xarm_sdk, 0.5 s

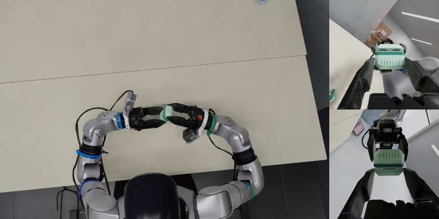R 270 -64 205, 33 92 20, -74 13 66, 52. L 262 -38 191, -3 -99 15, -74 13 66, 53. Camera 91 -23 1089, 21 -3 -98, -11 -99 0
right.set_servo_cartesian([270.2, -64.0, 204.9, 73.4, 46.5, 148.1])
right.set_gripper_position(543)
left.set_servo_cartesian([261.8, -37.7, 190.6, 77.0, -47.2, 7.7])
left.set_gripper_position(555)

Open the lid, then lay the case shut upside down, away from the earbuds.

right.set_servo_cartesian([270.9, -63.0, 204.7, 83.7, 47.6, 162.3])
right.set_gripper_position(309)
left.set_servo_cartesian([264.8, -36.8, 193.7, 85.4, -47.0, -4.5])
left.set_gripper_position(313)
